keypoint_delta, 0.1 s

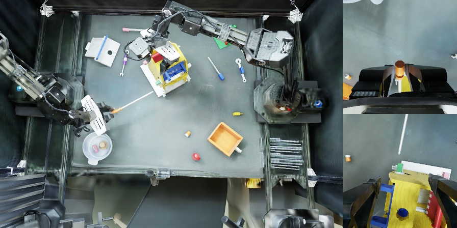R -50 817 329, -24 87 -42, -66 17 73, 62. L -221 948 190, 43 87 25, -49 -1 87, 14. Camera 1064, 1 98 19, 100 -1 0

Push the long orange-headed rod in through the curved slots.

R499495505494501505499497498 L509500510507499492494499516
